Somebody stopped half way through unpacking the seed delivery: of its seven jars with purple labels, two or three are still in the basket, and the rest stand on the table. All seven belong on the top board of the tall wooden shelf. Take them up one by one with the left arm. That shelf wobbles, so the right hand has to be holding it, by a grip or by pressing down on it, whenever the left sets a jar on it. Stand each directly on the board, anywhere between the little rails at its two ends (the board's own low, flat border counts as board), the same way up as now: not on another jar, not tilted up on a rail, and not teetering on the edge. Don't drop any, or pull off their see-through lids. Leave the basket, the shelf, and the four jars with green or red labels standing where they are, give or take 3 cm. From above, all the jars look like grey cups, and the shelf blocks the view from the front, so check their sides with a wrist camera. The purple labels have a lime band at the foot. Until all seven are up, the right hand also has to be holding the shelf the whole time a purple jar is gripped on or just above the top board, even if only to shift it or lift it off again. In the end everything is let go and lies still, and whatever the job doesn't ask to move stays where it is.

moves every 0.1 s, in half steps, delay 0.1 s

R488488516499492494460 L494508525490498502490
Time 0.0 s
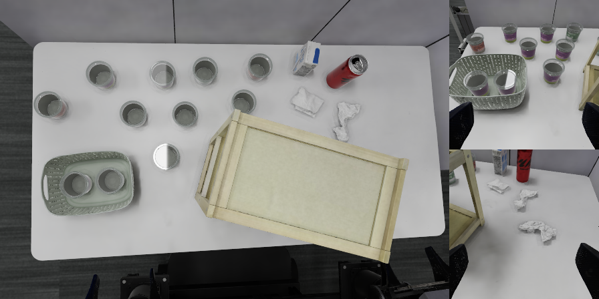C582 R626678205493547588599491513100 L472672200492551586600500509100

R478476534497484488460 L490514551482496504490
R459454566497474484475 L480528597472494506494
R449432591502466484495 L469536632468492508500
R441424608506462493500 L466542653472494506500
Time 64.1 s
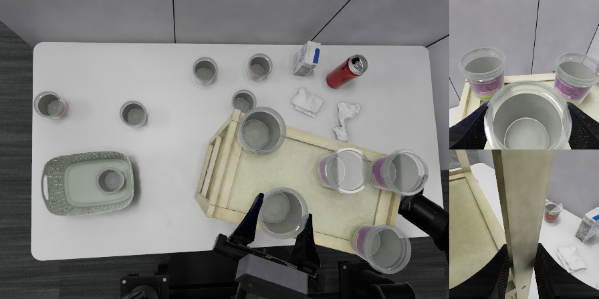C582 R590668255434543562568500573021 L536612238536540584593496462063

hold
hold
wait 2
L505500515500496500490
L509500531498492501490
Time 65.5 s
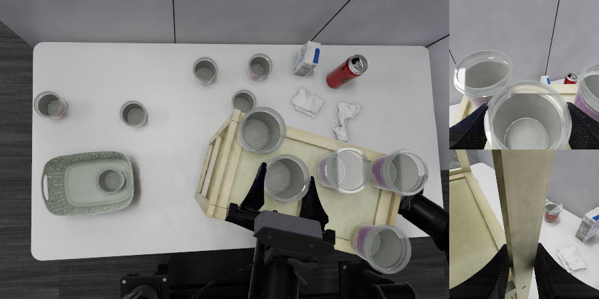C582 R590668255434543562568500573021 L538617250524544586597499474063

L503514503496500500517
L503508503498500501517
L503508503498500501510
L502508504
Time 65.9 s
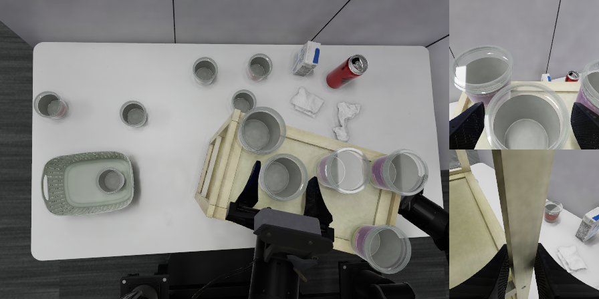C582 R590668255434543562568500573021 L538619250523545586597499475078

L501506502
L501506502
L496488480502506495500
L491472460506512493500
L484466459496512467500
L478464466485508441500
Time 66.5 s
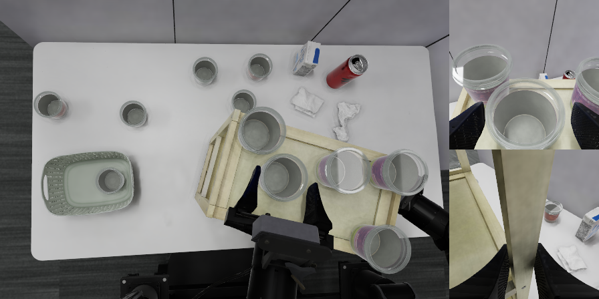C582 R590668255434543562568500573021 L538617247526544586596496472079

L460472485477496423500
L445482500471486416500
L417502520472470423500
L395518534474458426500
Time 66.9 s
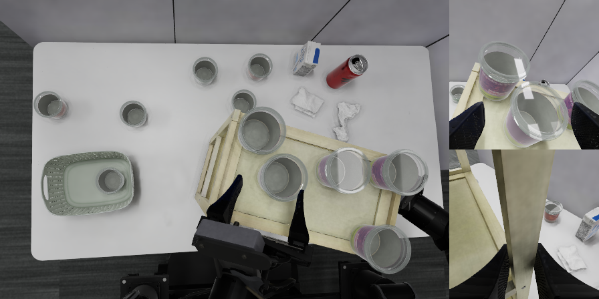C582 R590668255434543562568500573021 L529613246538541583588457481079

L387554546474452442500
L388582554473450453500
L403608558474458470500
L415620560475464478500
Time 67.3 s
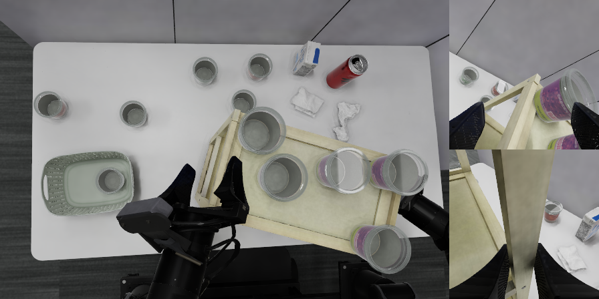C582 R590668255434543562568500573021 L509623254525545586572432515079

L426626559479474492500
L433632561482482499500
L440640562486494513500
L443644563489500520500
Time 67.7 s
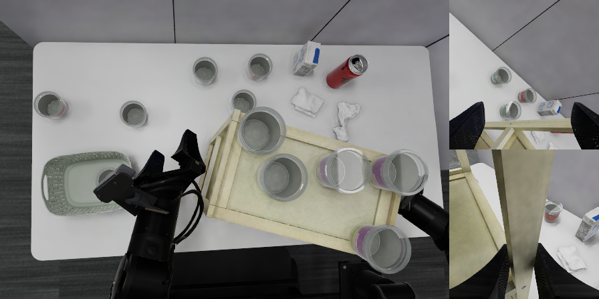C582 R590668255434543562568500573021 L494648264511557581566435537079

L444644560494508527500
L442644561497512532500
L440644557502516539500
L439642556504520544500
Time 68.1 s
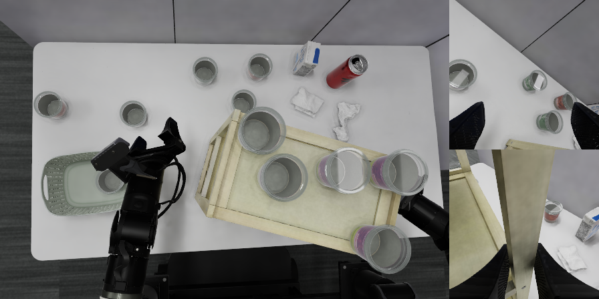C582 R590668255434543562568500573021 L484674273505563577578450536079

L436642553508522551500
L432640550510522557500
L435632540511522559500
L434622534513522564500
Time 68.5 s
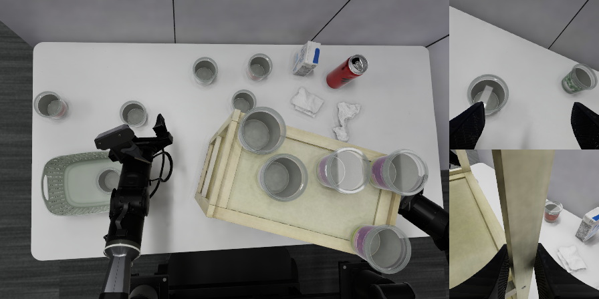C582 R590668255434543562568500573021 L476696280500563577592471524079

L444588523512516552500
L455560516512510541500
L471526509508504523500
L480508504506500513500
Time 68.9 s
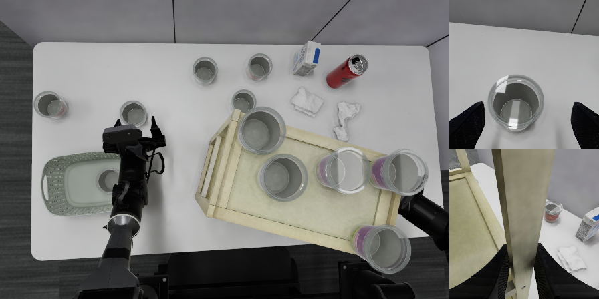C582 R590668255434543562568500573021 L469712284493559580599496511079

L484500498504496505500
L486498498
L488500497
L488500497
